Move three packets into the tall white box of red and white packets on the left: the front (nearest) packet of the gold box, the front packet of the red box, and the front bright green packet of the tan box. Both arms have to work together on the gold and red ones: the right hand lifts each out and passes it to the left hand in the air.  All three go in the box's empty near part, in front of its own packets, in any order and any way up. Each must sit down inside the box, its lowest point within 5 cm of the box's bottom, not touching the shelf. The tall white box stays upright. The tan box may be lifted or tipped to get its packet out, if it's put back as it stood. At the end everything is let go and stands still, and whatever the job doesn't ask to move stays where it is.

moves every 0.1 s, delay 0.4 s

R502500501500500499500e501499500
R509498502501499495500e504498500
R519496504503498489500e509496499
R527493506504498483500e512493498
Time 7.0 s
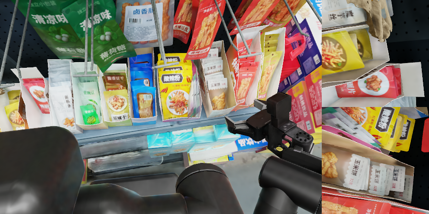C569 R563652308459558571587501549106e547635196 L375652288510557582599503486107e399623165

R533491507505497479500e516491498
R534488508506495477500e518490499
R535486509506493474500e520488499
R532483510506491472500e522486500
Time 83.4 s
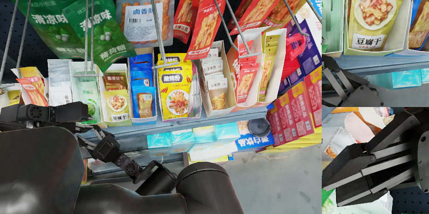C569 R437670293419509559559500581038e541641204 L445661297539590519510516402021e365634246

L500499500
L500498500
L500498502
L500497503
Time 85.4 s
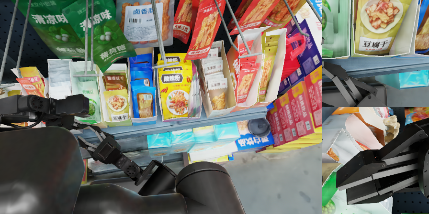C569 R438670292420509559559500581038e547641208 L443660299534593514509511401021e366631253

R502501495 L499504500
R501500495 L499504500
R501500495 L498504500
R501500495 L499504501
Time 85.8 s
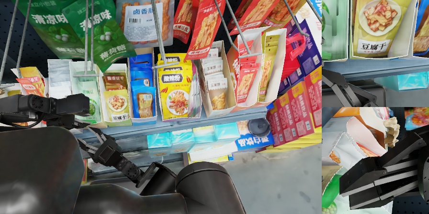C569 R439670290420509559559500581038e548640207 L443660300535593515509513401021e365630254

R502500495 L499504500
R502500495 L499503500
R502500495 L499503500
R501500495 L499504501
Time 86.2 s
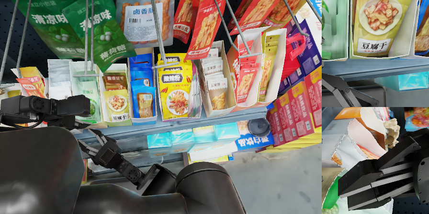C569 R439670288420509559559500581038e549639207 L443661300535593515509513401021e365631252

R501500495 L499504501
R501500496 L499503500
R501500497
hold
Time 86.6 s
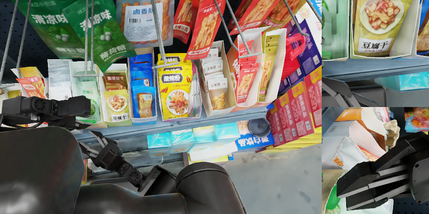C569 R440670287420509559559500581038e550639206 L443662300535593515509513401021e365631251

hold
hold
L499500500500500500479
L499500500500500500479
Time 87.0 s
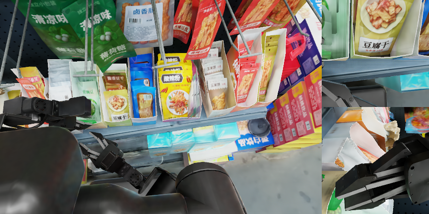C569 R440670286420509559559500581038e550638205 L443663300535593515509513401021e365632251

L500500500500500500490
L500500501500500500495
L500500500500500500495
L500500500500500500495
hold
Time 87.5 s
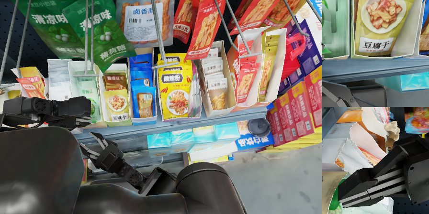C569 R440670286420509559559500581038e550638205 L443663300535593515509512401006e365632250

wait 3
L500485500501500499495
L500470500503501498495
L498460502505502495495
L496458501505502493495
L494454501505502491495
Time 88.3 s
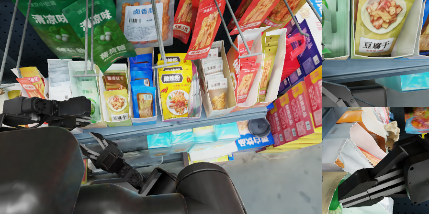C569 R440670286420509559559500581038e550638205 L443662299535593514509512401006e365631251

L493453499504503490495e489495491
L482466499504501494496
L472478499504500498496
L466491497501499500496
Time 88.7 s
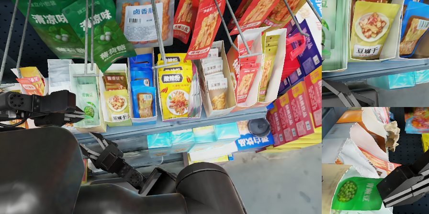C569 R440670286420509559559500581038e550638205 L442647299542589518508517402005e362628253

L463498497501497501496e479493458
L462501497501497501496e480490455
L475500498
L475500499501497501496
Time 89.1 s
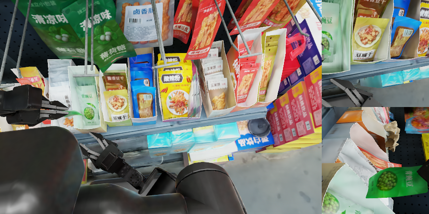C569 R440670286420509559559500581038e550638205 L432634298548585521506521402005e356626242

L469500497
L462502496500497501496e495494456
L474502498500496501496e493490472
L474503498500497502496
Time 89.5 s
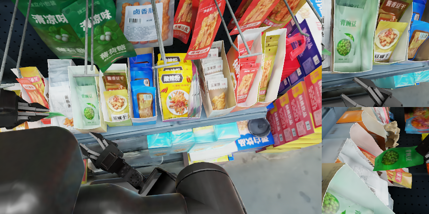C569 R440670286420509559559500581038e550638205 L421634296547585524508523403005e351623227

L469505497
L469506498499497501496
L482519500497497503496e492485486
L493531502495498505496e485478497
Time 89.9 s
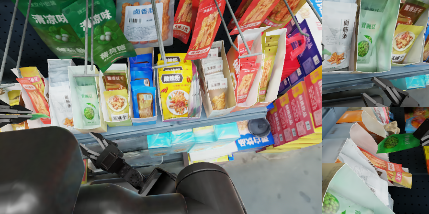C569 R440670286420509559559500581038e550638205 L409635295544586526510524403005e350622214

L497523498495500503496
L500521499496500502496
L501525502496499503496
L501525501495499504496e492491512
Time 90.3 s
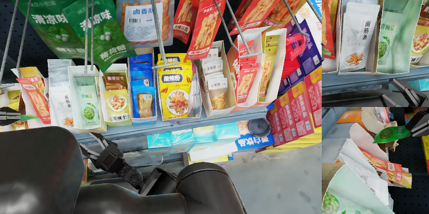C569 R440670286420509559559500581038e550638205 L401640295541587526512523403005e350620207

L501514500497500502496e494494509
L501511501498501502496
L501512501498500502496
L500512501498500502496
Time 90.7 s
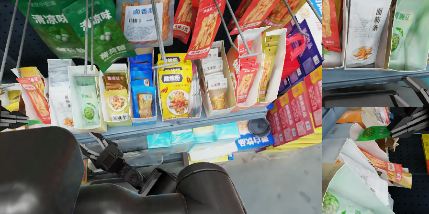C569 R440670286420509559559500581038e550638205 L401650295537591520512517402005e347617209

L500510501498500501496
L500508501
L500506501499499501496
L500505501
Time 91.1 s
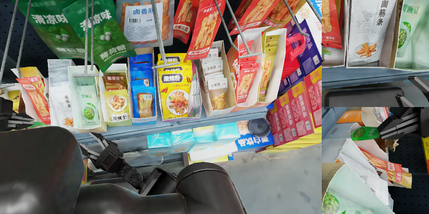C569 R440670286420509559559500581038e550638205 L401656295535592517512513402005e345615212

L500505501499500501496
L500505501
L500505501
L500504501499500501496
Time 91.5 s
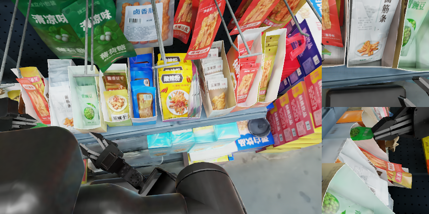C569 R440670286420509559559500581038e550638205 L401658295534593515512512401005e345615213

hold
hold
hold
hold
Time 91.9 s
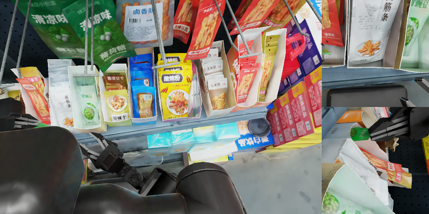C569 R440670286420509559559500581038e550638205 L401660296533593514512511401005e345615214

L499500500500500500528
L499500500500500500528
L500500500500500500521
L500500500500500500506
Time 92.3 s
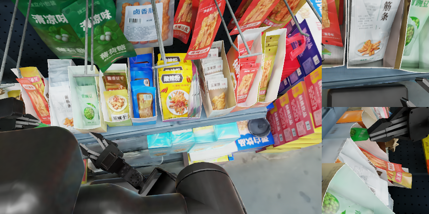C569 R440670286420509559559500581038e550638205 L401660296533593514512510401005e345615215

hold
hold
hold
hold
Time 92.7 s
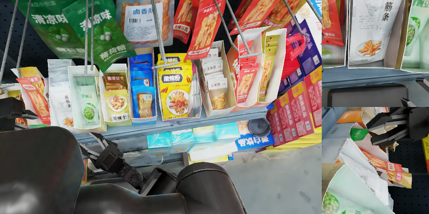C569 R440670286420509559559500581038e550638205 L401660296533593514512510401031e345614215

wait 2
L499487498503501498500
L497475496506502497500
L496470495508501496500
L496470495508501495500
L497483496504500497500
L498495499
hold
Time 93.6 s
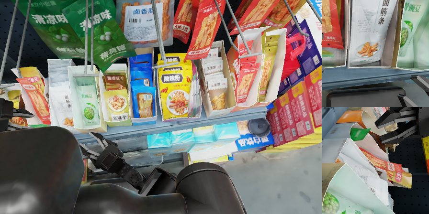C569 R440670286420509559559500581038e550638205 L400652295536591520510518402032e346614210

hold
hold
R497500506
R495500511
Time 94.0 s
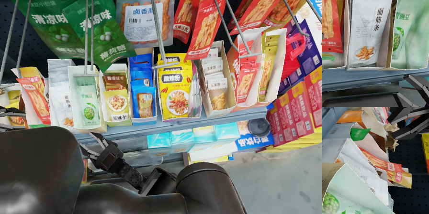C569 R440670286420509559559500581038e550638206 L399648294538590523511521403032e348616205

R495499513
R498500511
R500500511
R501500512
R501500512
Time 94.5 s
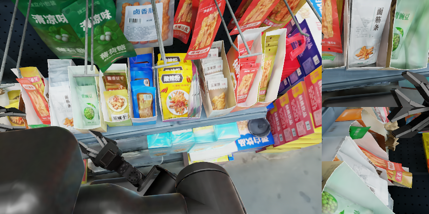C569 R439670288420509559559500581038e549639207 L399648294538589523511521403032e348616205

R500500508
R501500502
R502500498
R502500495
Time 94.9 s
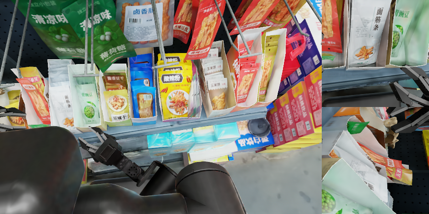C569 R439670291419509559559500581038e548640208 L399648294538589523511521403032e348616205

R502500495
R502500495
R501499496
R501500496
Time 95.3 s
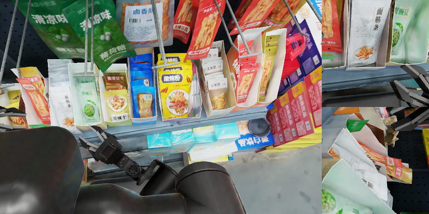C569 R439670291420509559559500581038e548640208 L399648294538589523511521403032e348616205

R501500496
R501500496
R501499496
R501499496
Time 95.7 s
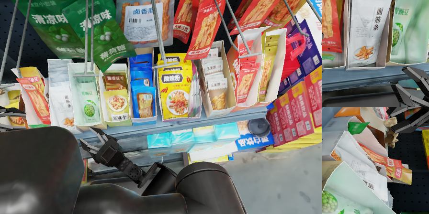C569 R440670290420509559559500581038e549640207 L399648294538589523511521403032e348616205

R501500496
R501500496
R500500496
R500500496
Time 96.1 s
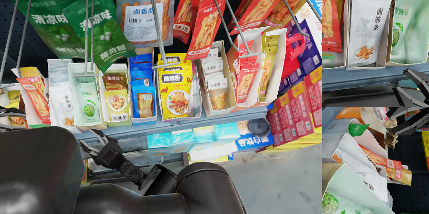C569 R441669288420509559559500581038e550639206 L399648294538589523511521403032e348616205

R501500496
R501500497
hold
hold
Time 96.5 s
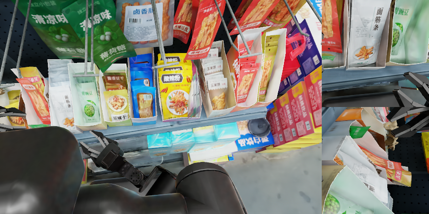C569 R441670287420509559559500581038e551638206 L399648294538589523511521403032e348616205

hold
hold
hold
hold
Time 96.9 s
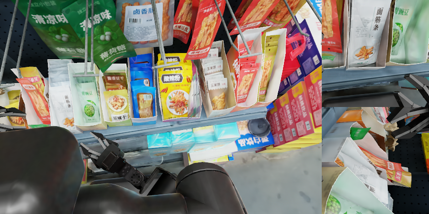C569 R441670286420509559559500581038e551638205 L399648294538589523511521403032e348616205

hold
hold
hold
hold
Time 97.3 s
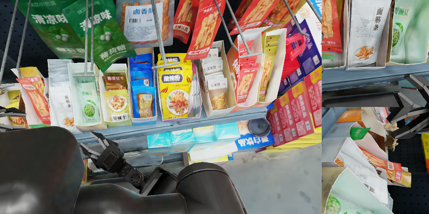C569 R441670286420509559559500581038e551638205 L399648294538589523511521403032e348616205

hold
hold
hold
hold
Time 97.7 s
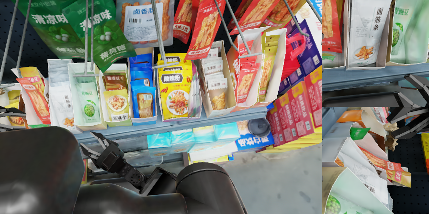C569 R441670286420509559559500581038e551638205 L399648294538589523511521403032e348616205

done
